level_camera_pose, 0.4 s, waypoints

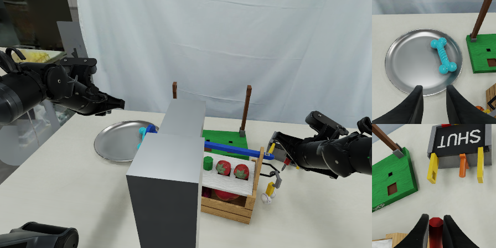R 281 409 461, 0 67 74, 82 42 -39, 12. L -214 299 519, 11 67 74, 99 0 -15, 22. Camera 566, 0 56 83, 100 0 0
R570602365500567574582542461012 L446575380511567574599500485022

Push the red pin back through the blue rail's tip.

R559583361474530592596516522000 L447575380512567573599500485022
